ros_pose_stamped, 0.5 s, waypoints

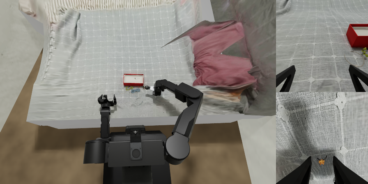R 483 -197 14, 0 0 -100, 98 -20 0, 40. L 450 221 75, 94 -2 -34, -2 -100 0, 99. Camera -1 0 1235, 38 -3 -93, -4 -100 1
right_pose: {position: {x: 0.4825, y: -0.1971, z: 0.0141}, orientation: {x: -0.773, y: -0.634, z: -0.001, w: 0.000}}
right_gripper: {position: 0.0396}
left_pose: {position: {x: 0.4500, y: 0.2214, z: 0.0748}, orientation: {x: 0.818, y: -0.011, z: 0.576, w: 0.005}}
left_gripper: {position: 0.0990}

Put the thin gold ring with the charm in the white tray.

right_pose: {position: {x: 0.4825, y: -0.1898, z: 0.0133}, orientation: {x: -0.768, y: -0.641, z: -0.003, w: 0.001}}
left_pose: {position: {x: 0.4490, y: 0.2231, z: 0.0738}, orientation: {x: 0.818, y: -0.011, z: 0.576, w: 0.006}}
left_gripper: {position: 0.0989}
